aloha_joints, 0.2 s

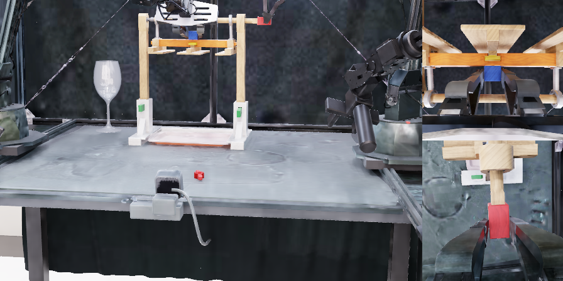R joints -41 -8 -6 12 86 -37, 213 -157 325, 4 34 -94, 100 -5 2, 19. L joints 3 16 -7 -115 -82 84, 211 29 285, 90 -4 -44, 5 100 0, 24. Camera -1398 -212 321, 97 12 -19, 12 -99 1
[0.046, 0.280, -0.117, -2.015, -1.439, 1.469, 0.46, -0.723, -0.138, -0.111, 0.205, 1.510, -0.648, 0.37]

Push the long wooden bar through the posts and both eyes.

[0.046, 0.280, -0.117, -2.015, -1.439, 1.469, 0.00, -0.699, -0.117, -0.132, 0.206, 1.500, -0.630, 0.00]
